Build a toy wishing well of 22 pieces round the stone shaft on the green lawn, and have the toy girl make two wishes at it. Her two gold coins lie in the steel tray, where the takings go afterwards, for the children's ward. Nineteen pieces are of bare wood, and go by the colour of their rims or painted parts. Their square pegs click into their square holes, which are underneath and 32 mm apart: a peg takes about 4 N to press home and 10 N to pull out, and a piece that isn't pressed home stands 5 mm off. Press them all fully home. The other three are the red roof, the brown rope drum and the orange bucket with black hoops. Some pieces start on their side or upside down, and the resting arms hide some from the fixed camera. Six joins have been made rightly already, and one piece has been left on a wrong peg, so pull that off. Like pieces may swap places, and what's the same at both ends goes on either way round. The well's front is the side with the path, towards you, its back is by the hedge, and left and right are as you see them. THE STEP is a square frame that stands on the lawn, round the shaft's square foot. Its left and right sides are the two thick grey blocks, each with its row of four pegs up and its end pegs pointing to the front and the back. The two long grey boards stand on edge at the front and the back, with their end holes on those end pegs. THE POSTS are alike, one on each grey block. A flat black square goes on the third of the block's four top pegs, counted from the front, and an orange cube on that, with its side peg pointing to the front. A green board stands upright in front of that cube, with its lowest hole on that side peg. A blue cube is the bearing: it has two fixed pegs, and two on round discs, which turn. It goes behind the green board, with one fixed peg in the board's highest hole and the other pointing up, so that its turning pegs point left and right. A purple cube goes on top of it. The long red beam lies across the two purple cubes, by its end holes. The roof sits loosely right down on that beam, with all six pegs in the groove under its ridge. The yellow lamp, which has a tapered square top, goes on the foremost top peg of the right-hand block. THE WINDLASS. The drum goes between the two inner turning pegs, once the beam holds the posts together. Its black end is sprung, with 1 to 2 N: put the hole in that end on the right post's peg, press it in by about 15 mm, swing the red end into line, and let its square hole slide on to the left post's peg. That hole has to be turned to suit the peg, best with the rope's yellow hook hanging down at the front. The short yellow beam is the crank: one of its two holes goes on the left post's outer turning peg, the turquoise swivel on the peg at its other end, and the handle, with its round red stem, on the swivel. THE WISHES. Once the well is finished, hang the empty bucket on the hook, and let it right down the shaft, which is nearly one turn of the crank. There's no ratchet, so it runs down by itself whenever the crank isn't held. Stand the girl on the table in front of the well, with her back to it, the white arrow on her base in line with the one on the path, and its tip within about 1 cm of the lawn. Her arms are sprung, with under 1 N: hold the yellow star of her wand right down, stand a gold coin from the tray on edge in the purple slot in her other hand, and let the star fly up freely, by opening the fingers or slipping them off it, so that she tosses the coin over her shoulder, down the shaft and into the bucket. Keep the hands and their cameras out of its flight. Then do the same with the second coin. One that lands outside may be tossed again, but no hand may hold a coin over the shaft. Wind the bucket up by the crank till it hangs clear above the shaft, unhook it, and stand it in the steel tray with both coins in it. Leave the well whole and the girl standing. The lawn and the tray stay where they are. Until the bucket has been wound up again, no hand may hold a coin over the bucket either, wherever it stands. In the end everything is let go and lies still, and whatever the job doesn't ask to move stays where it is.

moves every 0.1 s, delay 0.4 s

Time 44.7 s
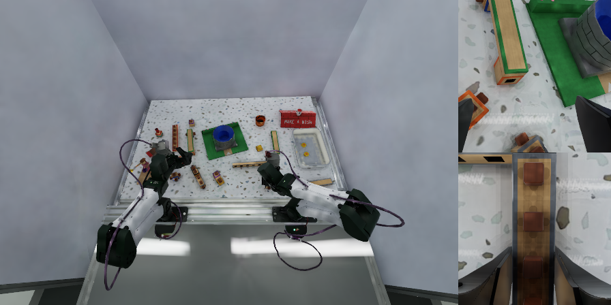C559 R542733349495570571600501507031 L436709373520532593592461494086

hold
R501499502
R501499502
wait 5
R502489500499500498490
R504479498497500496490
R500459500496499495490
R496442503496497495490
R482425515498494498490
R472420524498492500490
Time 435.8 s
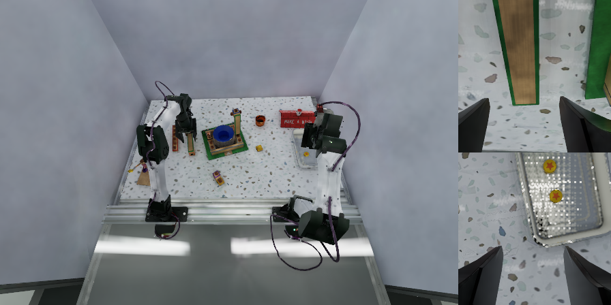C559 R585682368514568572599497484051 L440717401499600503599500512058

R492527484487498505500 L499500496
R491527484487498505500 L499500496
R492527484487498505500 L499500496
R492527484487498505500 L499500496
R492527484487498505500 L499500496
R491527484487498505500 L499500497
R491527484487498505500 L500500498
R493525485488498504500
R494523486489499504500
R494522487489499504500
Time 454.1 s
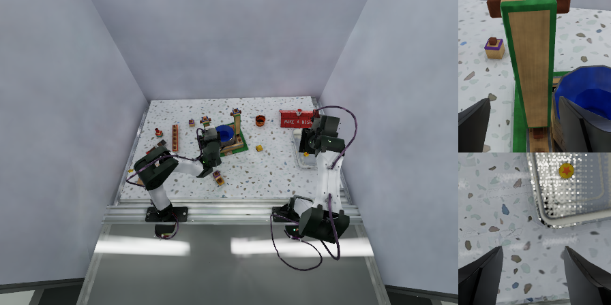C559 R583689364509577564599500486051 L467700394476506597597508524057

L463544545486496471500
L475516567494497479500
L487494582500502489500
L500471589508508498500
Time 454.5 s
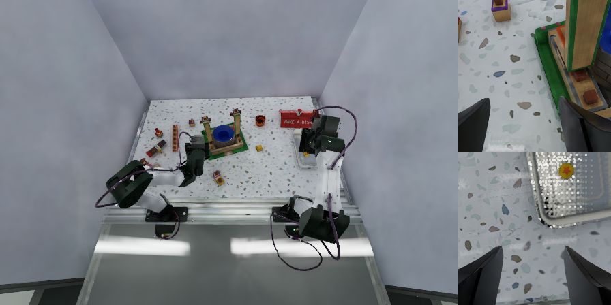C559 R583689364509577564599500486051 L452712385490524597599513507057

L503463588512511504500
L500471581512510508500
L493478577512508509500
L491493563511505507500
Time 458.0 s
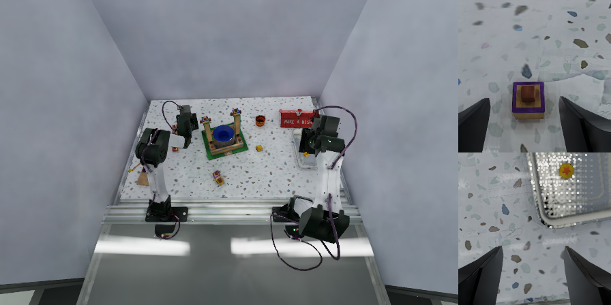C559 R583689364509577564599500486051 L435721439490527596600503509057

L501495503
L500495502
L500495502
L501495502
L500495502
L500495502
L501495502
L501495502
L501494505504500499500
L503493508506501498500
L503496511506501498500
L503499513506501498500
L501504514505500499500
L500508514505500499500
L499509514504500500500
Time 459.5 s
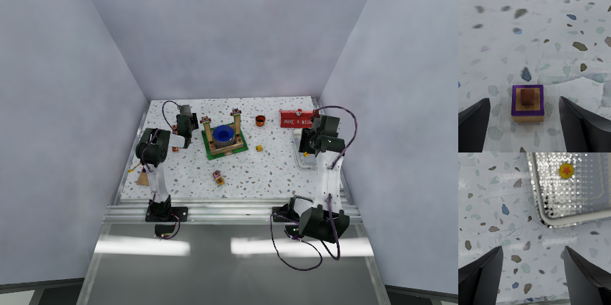C559 R583689364509577564599500486051 L435721440491526596600503509057

L499509513504500500500
L499505512504500500500
L500502510504500499500
L500500508504500499500
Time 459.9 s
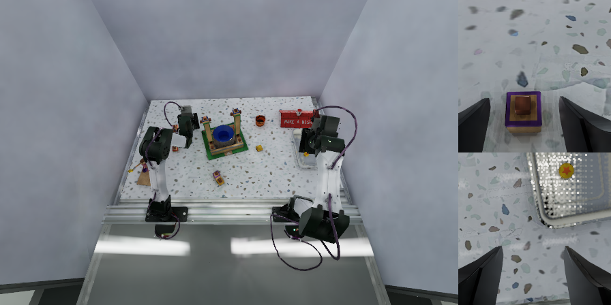C559 R583689364509577564599500486051 L436725443491525596600502509057

L500499507503500499500
L500497505503500499500
L500495504503500499500
L500494503503500499500
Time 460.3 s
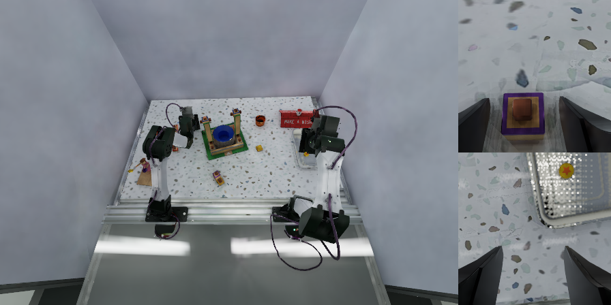C559 R583689364509577564599500486051 L435730446491525596600503509057

L500494503
L500494503503500499460
L500495503503500499460
L501496502502500499460
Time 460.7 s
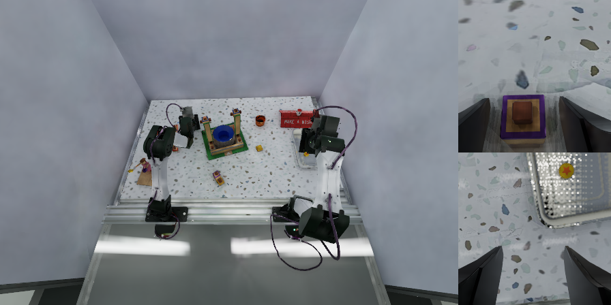C559 R583689364509577564599500486051 L435731447491525596600503509057

L501497501501500499469
L501498501501500500469
L501499501501500500469
hold
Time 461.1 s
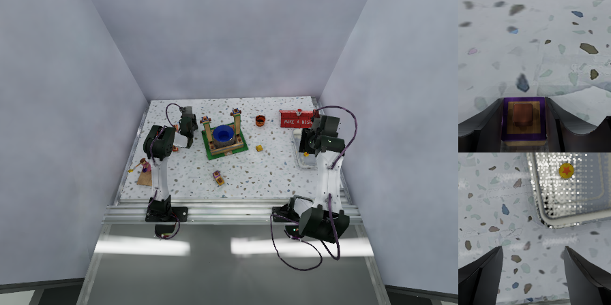C559 R583689364509577564599500486051 L435730447491524597600502509031

hold
hold
hold
L502493499498500500490
L504487498495501501490
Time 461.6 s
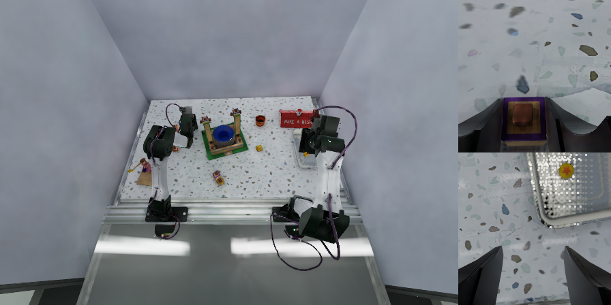C559 R583689364509577564599500486051 L435730447491523597600502509031

L505471497493500501490
L506454497492500501490
L505427495494498501490
L503410495496496500490
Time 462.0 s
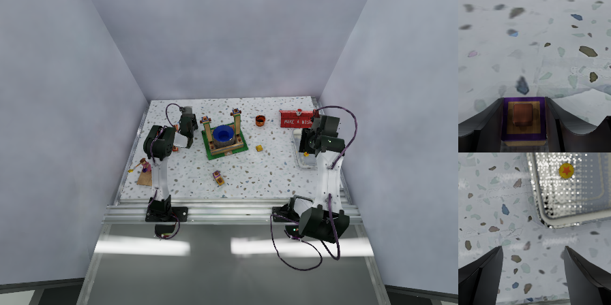C559 R583689364509577564599500486051 L435730447491523597600502509031

L505404488497495499490
L508408481496494499490
L511416472495492498490
L512420467494491497490
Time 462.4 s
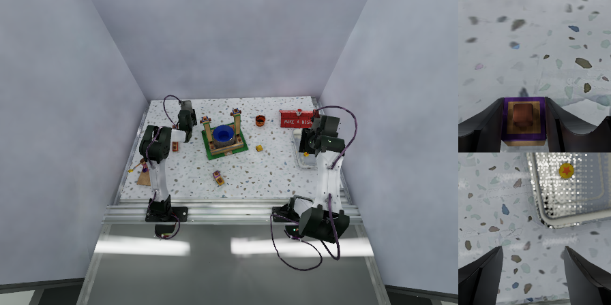C559 R583689364509577564599500486051 L435718449490528595600504509031

L511422459494489497490
L508422453495487497490
L510425442498485496490
L512428433500483496490
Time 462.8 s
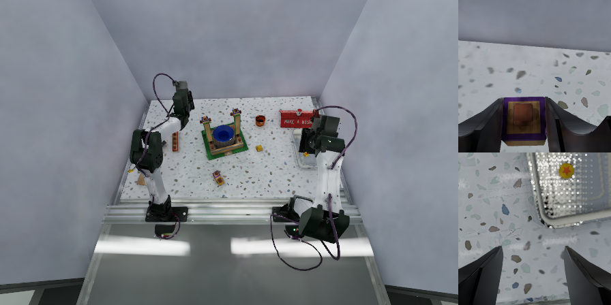C559 R583689364509577564599500486051 L438687448488524596599502512031

L526458429500484497490
L537484430500485498490
L541517439498489500490
L538540448497492502490
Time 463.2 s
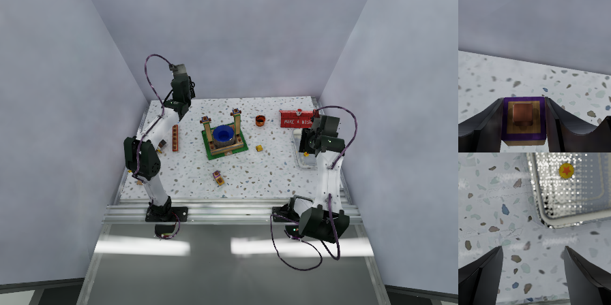C559 R583689364509577564599500486051 L444660439481523596598498520031

L522555462495494504490
L511552472497496503490
L499538481499496502490
L493529484499496501490
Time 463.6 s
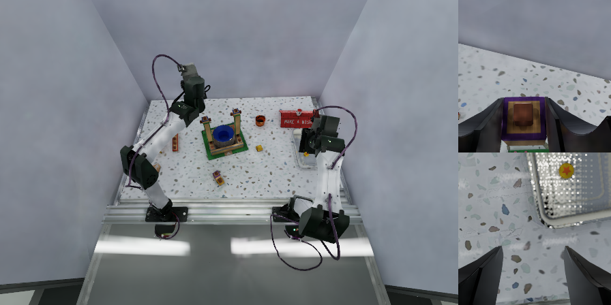C559 R583689364509577564599500486051 L461651422477520595597494525031

L492513487501496500490
L493504488501497499490
L493498488502497499490
L493498488501497499490
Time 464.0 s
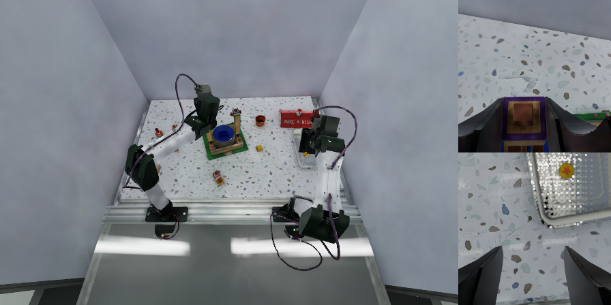C559 R583689364509577564599500486051 L468670415476525594597503525031

L493498488501497500490
L493499488500497500490
L493499488
L493500487
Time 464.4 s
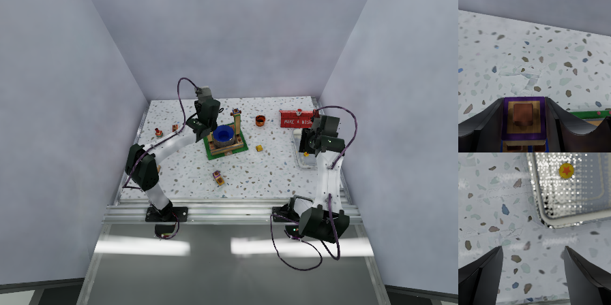C559 R583689364509577564599500486051 L467672415475525594597503525031

L493499487
L492500487
L492499487
L493499487
L493500487
L493500487
L492500487
L493500488
L492500487
L492500487
L493500487
L493500487
L492500487
L492500487
L493499487
L493500487
L493500487
L492500488
L492500487
L493500487
L493500487
L492499487
L488500483501495500490
L484500479501493501490
L483500477501493501490
L485499478501494501490
L489501482500496501490
L492505485500497501490
L494504489500497500490
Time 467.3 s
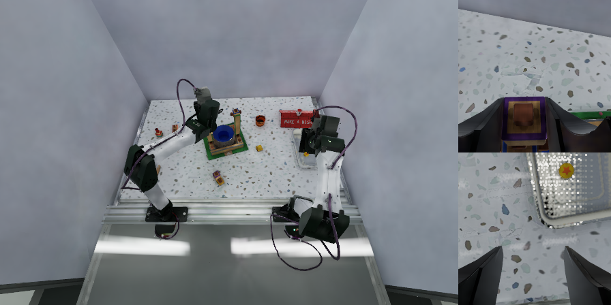C559 R583689364509577564599500486051 L466672414474524593596502527031

L494503492500497500490
L494501492500497500490
L494501492
L494502491
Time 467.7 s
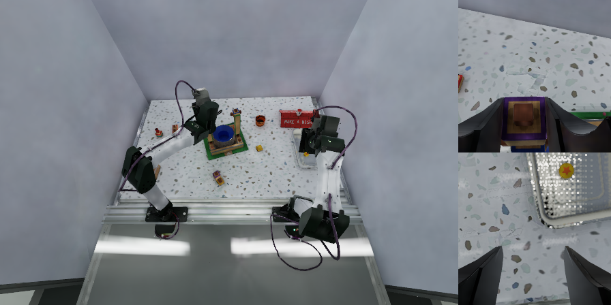C559 R583689364509577564599500486051 L465672412472523593596502528031

L494502491500497501490
L494502491499497501490
L494502491499497501490
L494502491499497501490
L494502491499497501490
L494502491499497501490
L494502491499497501490
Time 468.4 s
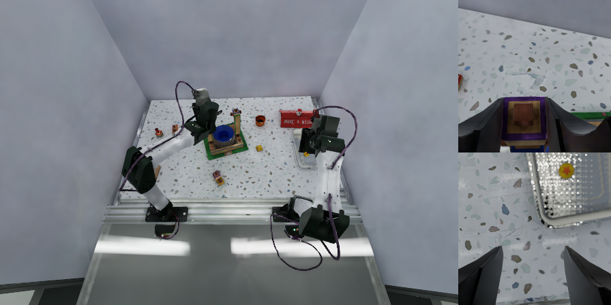C559 R583689364509577564599500486051 L465672412472523593596502528031

L494502491499497501490
L495502491
L495502492
L496502493
L496502495
L497503495
L497503495
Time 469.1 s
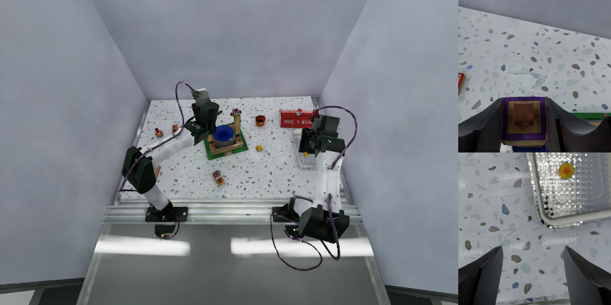C559 R583689364509577564599500486051 L464672412471523593595502530031

L497503495
L497503495
L497503495
L497503495
L498502496
L499502498
L500502499
hold
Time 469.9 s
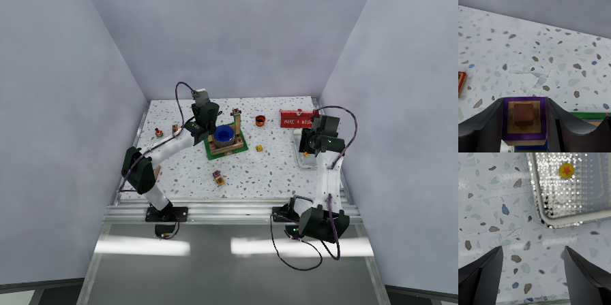C559 R583689364509577564599500486051 L464672411470523593595502531031

hold
L503502503500501501490
L507501506500502501490
L508501507
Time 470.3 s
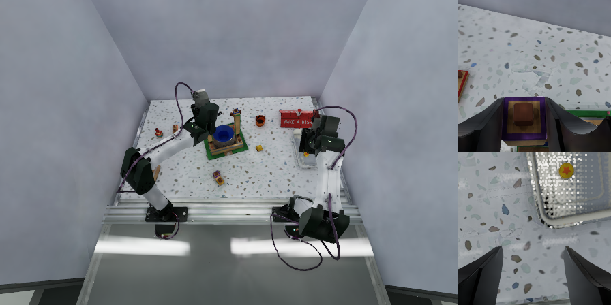C559 R583689364509577564599500486051 L464672410470523592595502531031

L509501508
L508507507500502502490
L506513506498502503490
L506508507499502502490
L506503507500502501490
L506503507
L506503507
L506503507
L506503507
L506503507
L505504507
L505504506
L505505506
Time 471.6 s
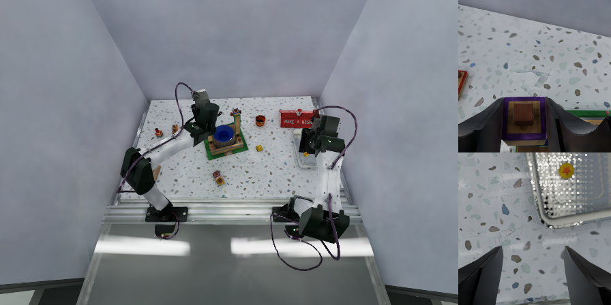C559 R583689364509577564599500486051 L464672410470523593595502530031

L505505506
L505505506
L505505506
L505505506
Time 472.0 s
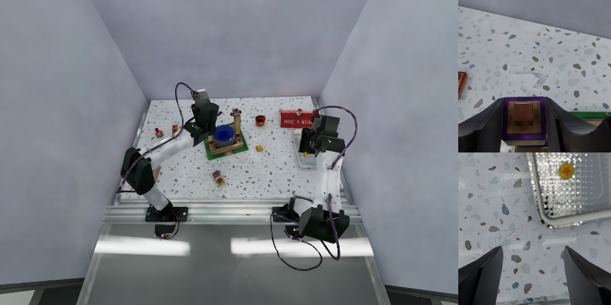C559 R583689364509577564599500486051 L464671410470522593595501530031

L505505506
L504504505
L503501504
L502497503
L501496502
L501496502
L501496502
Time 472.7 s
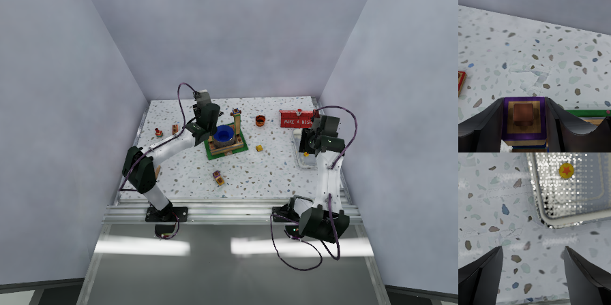C559 R583689364509577564599500486051 L465673411471523593596504529031

L500496502
L501496502
L501496502
L501496502
L500496502
L500497502
L500496502
L500496502
L500497501
L500497501
L500497501
L500497501
L500497501
L500497501
L500497501
L500497501
L500500501
L501503500
L500504499
L499507498499500500490
L498509498
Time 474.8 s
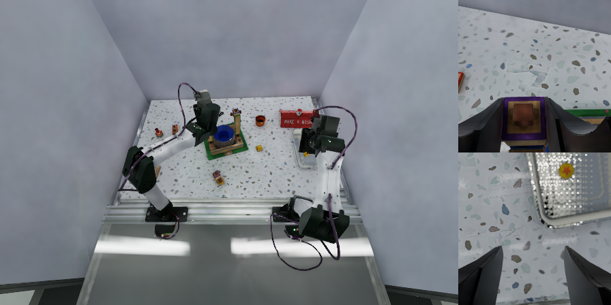C559 R583689364509577564599500486051 L465673412471523593596504529031

L497511497
L498513496497500502490
L497516496496500503490
L497520495495500504490
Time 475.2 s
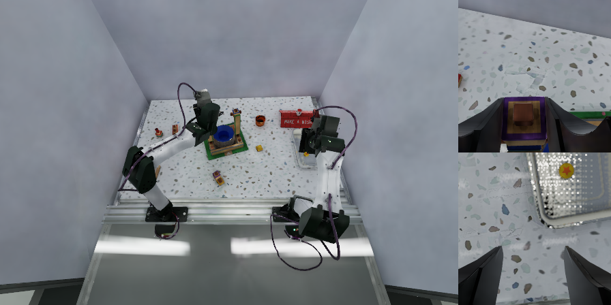C559 R583689364509577564599500486051 L466673412472522593596502528031

L497525495493501505490
L497524495493501505490
L497523495494501505490
L496521494494500505490
L496520494494500505490
L496519495495500504490
L495519495495500504490
L495519495495500504490
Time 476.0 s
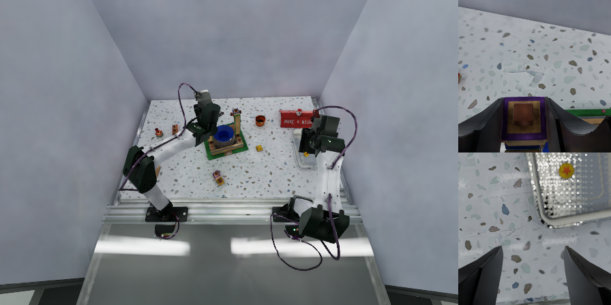C559 R583689364509577564599500486051 L466674412473523593596503528031

L496519495495500504490
L496519494495500504490
L496519494495500504490
L496519495495500504490
L496519495495500504490
L496519495495500504490
L496519494495500504490
L496519495495500504490
L496519495494500504490
L495519494494500505490
L496519494494500505490
L496519494494500505490
L495519494494500505490
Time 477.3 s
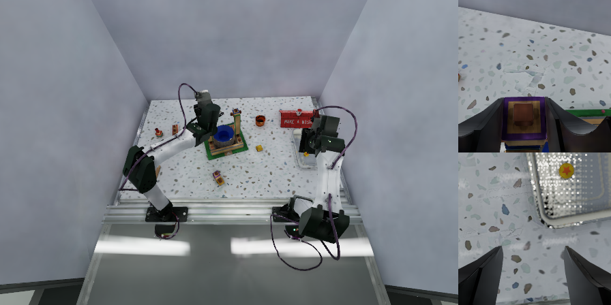C559 R583689364509577564599500486051 L466674412473523594596502528031

L495519495494500505490
L495519495494500505490
L495519494494500505490
L496519494494500505490
L496519494494500505490
L494518493494499505490
L492517492494499505490
L490517492494499505490
L489516491494498506490
L490516490494498506490
L490516490494498506490
L489516490494498506490
L488516490494498506490
L489516490493498506490
L489516490493498506490
L489516489493498506490
L488516489493498506490
L488516489493498506490
L488516490493497506490
L489516489494498506490
L489516489494498506490
L489516490494498506490
L489516490493498506490
L489516490493498506490
L489516490494498506490
L489516490494498506490
L489516490494498506490
L489516490493498506490
L489516490493498506490
L491516490494498506490
L491516491494498506490
L491516491494498505490
L491516492494498505490
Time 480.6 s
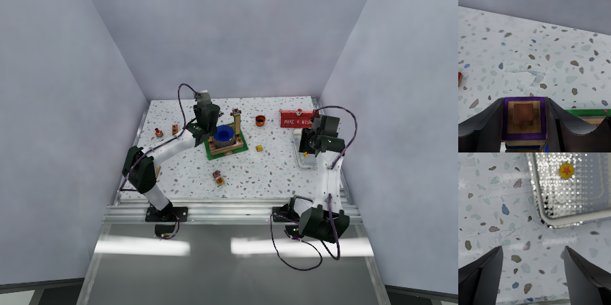C559 R583689364509577564599500486051 L466674411472523593596503528031

L491516492494498505490
L491516492494498505490
L491516492494498505490
L491516492494498505490
